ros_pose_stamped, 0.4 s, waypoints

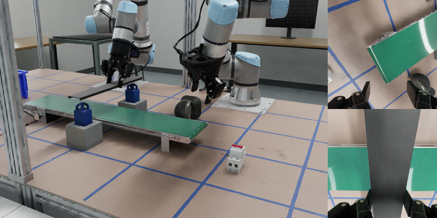R 549 1 178, 39 2 -92, 0 100 2, 51. L 620 391 206, -30 -30 -90, -36 -84 40, 65. Camera 1584 780 505, -83 -45 -32, -48 88 0
right_pose: {position: {x: 0.5492, y: 0.0012, z: 0.1778}, orientation: {x: 0.004, y: 0.980, z: 0.010, w: 0.198}}
right_gripper: {position: 0.0515}
left_pose: {position: {x: 0.6198, y: 0.3914, z: 0.2057}, orientation: {x: 0.952, y: -0.214, z: -0.118, w: 0.186}}
left_gripper: {position: 0.0648}

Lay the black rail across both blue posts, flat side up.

right_pose: {position: {x: 0.5515, y: 0.0016, z: 0.1758}, orientation: {x: -0.001, y: 0.982, z: 0.002, w: 0.190}}
right_gripper: {position: 0.0109}
left_pose: {position: {x: 0.6520, y: 0.5246, z: 0.1183}, orientation: {x: 1.000, y: 0.006, z: 0.004, w: 0.000}}
left_gripper: {position: 0.0641}
